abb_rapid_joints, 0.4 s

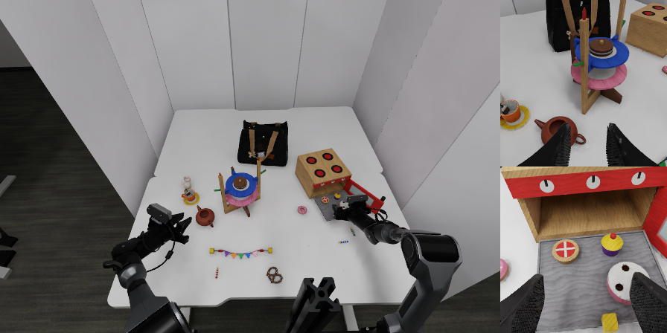R joints -7 105 -43 -26 -28 16, 449 -284 102, 83 18 -53, 19 -98 -4, 65. L joints 39 65 -38 -75 63 107, 303 305 255, 77 -46 -44, -51 -86 -1, 26. Camera -129 78 961, 68 1 -73, 0 -100 -2
T_ROB_R: MoveAbsJ [-6.9,105.3,-43.0,-25.8,-28.4,16.1], vmax, fine, tool0;
T_ROB_R: g_MoveTo 65.1;
T_ROB_L: MoveAbsJ [38.6,65.4,-37.7,-75.4,63.5,106.7], vmax, fine, tool0;
T_ROB_L: g_MoveTo 26.4;

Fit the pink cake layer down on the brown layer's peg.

T_ROB_R: MoveAbsJ [-11.6,110.1,-41.4,-17.8,-34.9,7.1], vmax, fine, tool0;
T_ROB_R: g_MoveTo 64.8;
T_ROB_L: g_MoveTo 26.9;
